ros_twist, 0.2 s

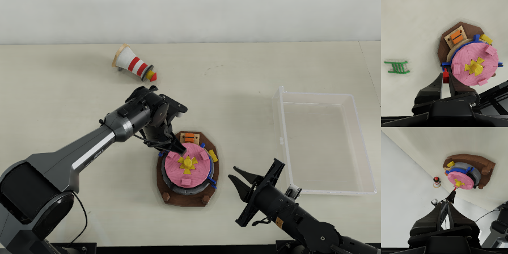R 182 -120 190, 69 59 -41, -72 50 -49, 15. L 289 67 111, -1 -2 -100, -59 -81 2, 11. Camera 9 -10 834, 42 -1 -91, -1 -100 0

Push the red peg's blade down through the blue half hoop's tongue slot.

right_twist: {linear: {x: 0.000, y: 0.000, z: 0.000}, angular: {x: 0.00, y: 0.00, z: 0.00}}
right_gripper: {position: 0.015}
left_twist: {linear: {x: -0.002, y: 0.003, z: 0.002}, angular: {x: 0.00, y: 0.00, z: 0.00}}
left_gripper: {position: 0.000}
